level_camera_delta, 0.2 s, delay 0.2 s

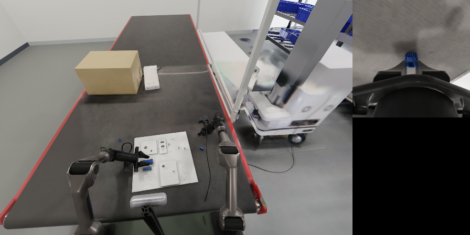R 184 898 708, -22 93 30, -81 -1 -58, 14. L -200 883 480, 82 56 12, 15 1 -99, 42. Camera 925, -1 72 69, 100 2 0

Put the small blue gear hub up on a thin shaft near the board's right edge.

R500486500500500500486 L500491498500500500499
